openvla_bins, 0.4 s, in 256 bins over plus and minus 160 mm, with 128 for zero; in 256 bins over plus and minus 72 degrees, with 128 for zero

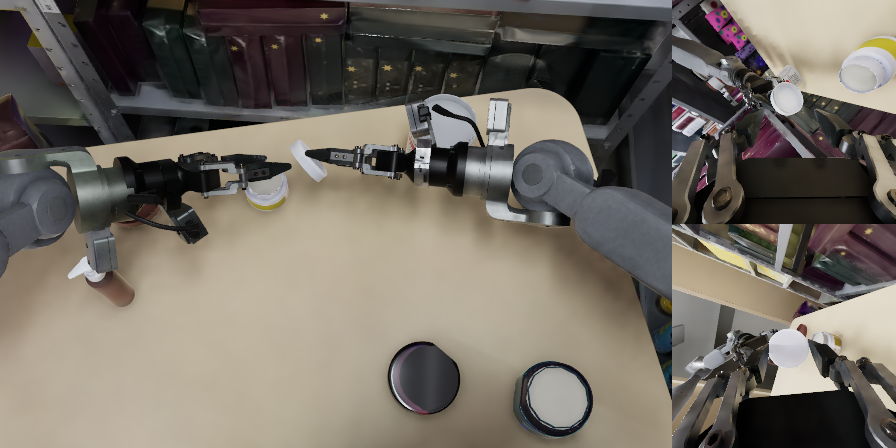R -24 -89 891, -98 -11 17, 17 -5 98, 58. L -81 -78 870, 87 -19 46, -50 -21 84, 72. Camera 928, 0 -37 -93

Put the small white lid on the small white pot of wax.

123 135 135 149 135 110 131 128 127 128 63 142 92 209
